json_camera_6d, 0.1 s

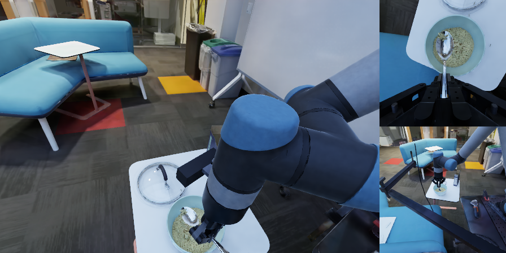R 43 219 380, -13 80 59, 74 -32 59, 7. Camera 543, 11 -80 -59
{"arm": {"position": [0.043, 0.219, 0.380], "rotation": [-0.657, -0.516, 0.549, 0.742, -0.318, 0.590], "gripper": 0.007}}

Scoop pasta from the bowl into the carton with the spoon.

{"arm": {"position": [0.046, 0.216, 0.378], "rotation": [-0.656, -0.525, 0.542, 0.743, -0.327, 0.584], "gripper": 0.000}}
